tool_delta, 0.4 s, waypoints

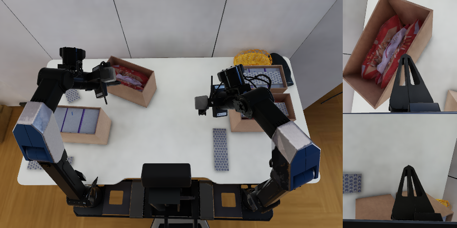R 116 694 335, -45 82 36, -8 -44 89, 0. L -212 679 408, 63 69 34, 15 33 -93, 0. Camera 861, -1 92 38, 100 2 0

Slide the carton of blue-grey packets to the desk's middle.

R629481587495511497500 L369472398514495494500
